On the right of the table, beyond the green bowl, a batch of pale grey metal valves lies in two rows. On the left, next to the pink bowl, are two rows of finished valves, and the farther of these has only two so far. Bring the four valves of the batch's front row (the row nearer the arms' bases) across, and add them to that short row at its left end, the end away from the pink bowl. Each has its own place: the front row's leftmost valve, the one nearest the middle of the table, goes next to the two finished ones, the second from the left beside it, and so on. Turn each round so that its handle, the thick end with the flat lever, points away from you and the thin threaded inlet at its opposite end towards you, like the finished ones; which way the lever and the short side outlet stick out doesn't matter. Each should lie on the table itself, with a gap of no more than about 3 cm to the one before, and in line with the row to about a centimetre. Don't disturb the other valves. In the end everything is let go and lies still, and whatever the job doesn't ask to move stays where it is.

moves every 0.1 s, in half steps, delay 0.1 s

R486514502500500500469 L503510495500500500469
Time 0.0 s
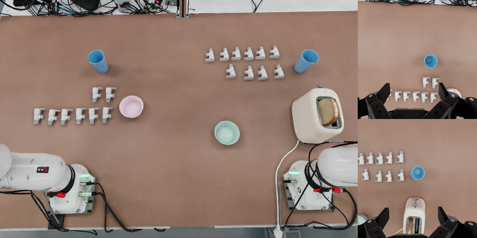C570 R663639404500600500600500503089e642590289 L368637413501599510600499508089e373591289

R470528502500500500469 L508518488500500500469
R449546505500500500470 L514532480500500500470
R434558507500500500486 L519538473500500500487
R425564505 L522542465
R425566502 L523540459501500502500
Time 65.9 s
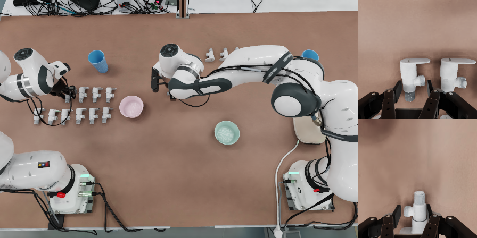C570 R487755375500600500497500600051e584639322 L350755372500600500600500503051e367597304

R507436502 L504440502
R516418500 L510422496
R538416498496506498507 L527418492496504501507
R557422498495510497507 L546420489496508501507
R575440498493518498507 L565434489497516503507
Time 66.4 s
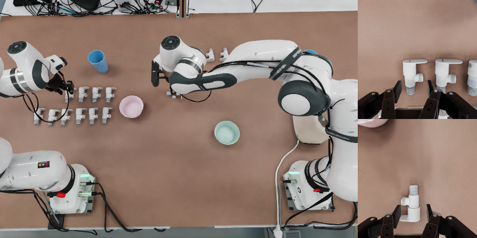C570 R489743379500600503497497600054e587633321 L352745374501600502600499502055e368594297

R584456496492526499500 L576448490497520503500
R590470496493530501500 L580464488495524504500
R588476498493532504500 L581474490495526504500
R587482499493532504500 L580482491497528505500
R586486502494532502500 L578486493497530505500
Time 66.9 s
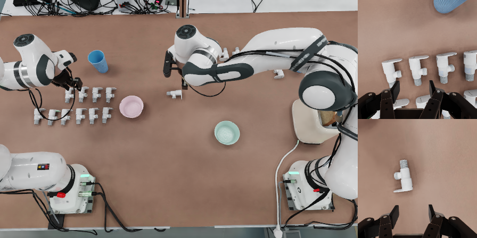C570 R507736383502600502514498599058e597621320 L369737374502600502599498487058e372590288

R585488503495532504500 L578490493497532505500
R582490506495532504500 L577490494497532505500
R582492506495532504500 L575492495497532505500
R580492507495532504500 L577494497497532505500
R579490508498532504500 L578494498495532507500
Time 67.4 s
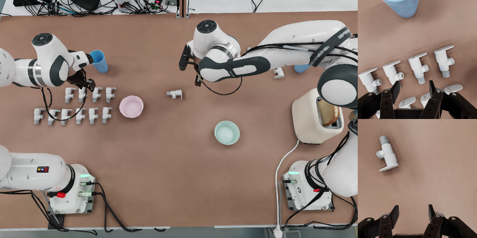C570 R524736386502600501530499596058e605613318 L383736374503600502596498471058e375590287

R577490510498532504500 L578494501497530505500
R577490510498532504500 L579494505497530505500
R576488511497532505500 L579494508497532505500
R574488512497532505500 L579496511497532505500
R574488515497532505500 L580500513495532507500
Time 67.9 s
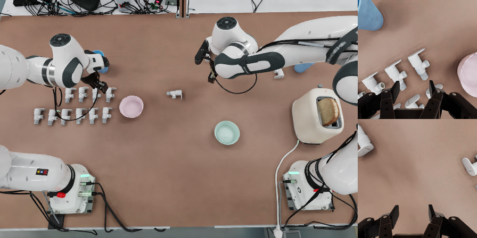C570 R542736389502600501547498588058e611608316 L399735372503600502589498454058e378590286

R571488515500532506500 L581504514495532507500
R571488515500532506500 L583508516495532507500
R571488515500532506500 L585512519495532507500
R570488516500532506500 L585514519495532507500
R570488519500532506500 L587514520495532507500
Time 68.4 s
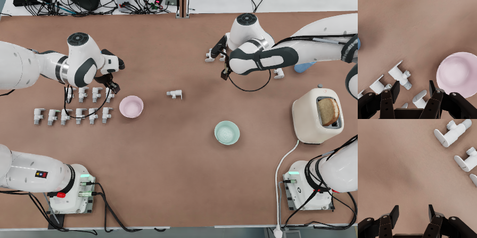C570 R559736393502600500562498578058e617604314 L415733372503600502579499438058e381590287

R570488519500532506500 L588514519497530505500
R568488520500532506500 L588514519497530505500
R568488520500532506500 L588514519497532505500
R567488522500532506500 L588514519495532507500
R567488522500532506500 L588514519497532508500
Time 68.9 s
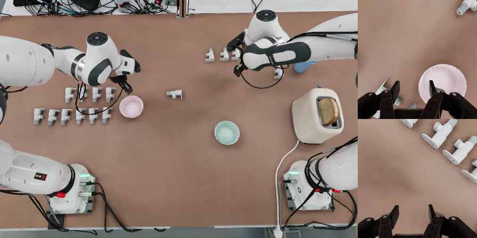C570 R577736397503600500576498565058e622601312 L431733372503600502566499425058e385592292

R565488523500532506500 L589514520497530508500
R566488524500530506500 L589516520498530507500
R565488526500530506500 L589516520497530505500
R566488527500532506500 L588518522497532505500
R566488527501532507500 L588518522498532507500
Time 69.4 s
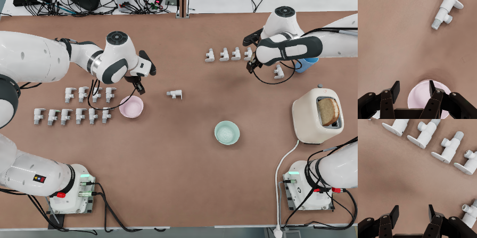C570 R594736401503600499586498551058e627600311 L448733372503600501551499414058e389595297

R566488527502532506500 L591518522498532507500
R565490529502530506500 L592520520498530507500
R565492529501530504500 L592522520498530507500
R564494531501532504500 L591524522498530507500
R564496531501532507500 L590528525498530507500
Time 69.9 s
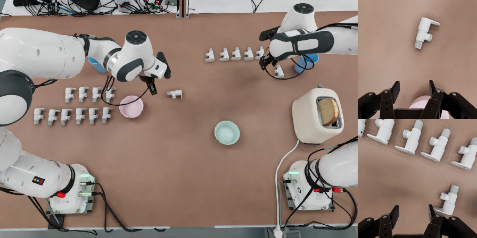C570 R613736405503600499595498532058e631600311 L465733372503600501532499405058e395599303

R564504534501532507500 L590534525499530508500
R560508535502530506500 L586538523499528508500
R538510531501522504500 L565536523499522508500
R525520531501520504500 L554540522500518506500
R513526531500518506500 L544540523501516507500
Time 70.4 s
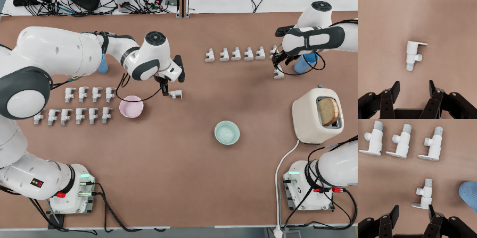C570 R627736407502600499598498518058e635600312 L479736373503600500517499402058e400604308

R512530532501516507500 L538540522501516507500
R512528535502514506500 L537538521501514507500
R505522536501512504500 L527534519501510507500
R498520534501510504500 L521534518501510507500
R491520532501510504500 L516534518501510507500
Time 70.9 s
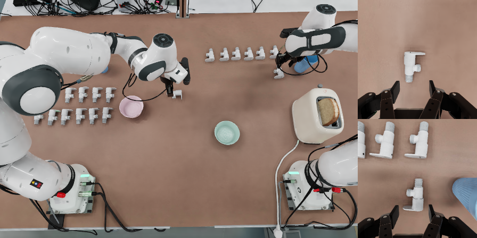C570 R633740408502600499599498510058e636601314 L485739373503600499509499400058e403608312

R488520535501510504500 L513536518501508507500
R491522535501510504500 L513536518501508507500
R489518533501508504500 L512534516501506507500
R488518535501508504500 L510534518501506507500
R485520534501508504500 L510534518504506507500
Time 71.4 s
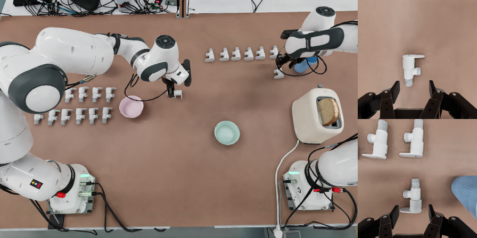C570 R634743408502600499600498506058e636602316 L486742374503600499506498400058e405610314

R483516536502506506500 L507530518504506507500
R483512536502504506500 L507526518502504506500
R485510534501504504500 L507524518502504506500
R484506533 L506522519502502506500
R484506533 L506522519502502506500
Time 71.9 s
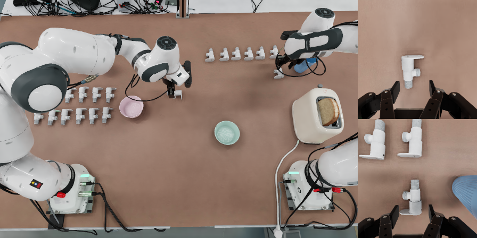C570 R634744408502600499600498504058e636603317 L486743373502600499504499400058e405611315

R484506533 L506522519502502506500
R485506532 L505520514
R487504525 L504516510
R490502516 L502508506
R492498507
